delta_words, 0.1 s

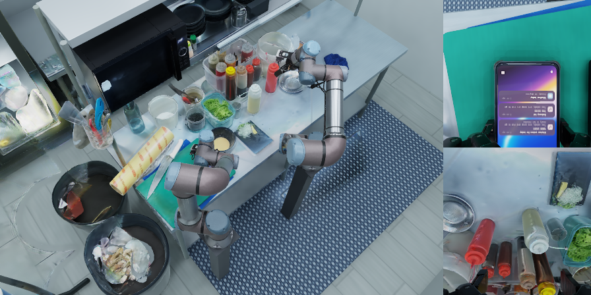R 314 1495 1377, -33 88 36, -76 -2 -65, 88. L -84 1871 1006, 0 100 0, -83 0 -56, 77. Camera 1904, 0 86 51, 100 0 0

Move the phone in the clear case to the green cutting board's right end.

L down 5 near 2 tipaway 0 close 41
